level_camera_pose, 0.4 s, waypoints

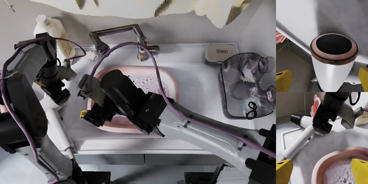R -160 564 231, -79 54 31, 36 0 93, 78. L -351 687 316, -31 94 -13, 73 15 -66, 88. Camera 760, -3 91 41, 100 4 0
R460641308421554531536500593078 L412672329469594487573515434088

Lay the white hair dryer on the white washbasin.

R460641308422554531537500593078 L412669329470595489573515434088
